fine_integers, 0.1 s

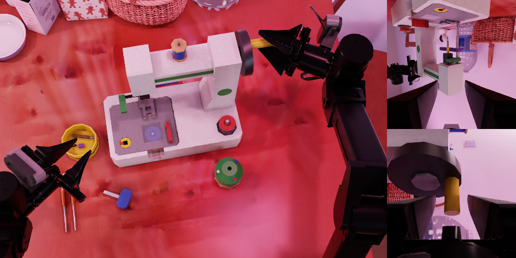R 500 -199 279, 45 89 0, 1 0 100, 44. L 310 184 182, 74 -65 -17, 65 76 0, 40. Camera -13 -43 1106, 36 -1 -93, -3 -100 0
50029,-19865,27936,4751,19610,19633,4356,31032,18435,18151,6180,16644,-5230,3977

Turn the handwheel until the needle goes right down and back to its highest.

49556,-19675,27936,4566,19722,19738,4504,31029,18437,18143,6170,16667,-5242,4052
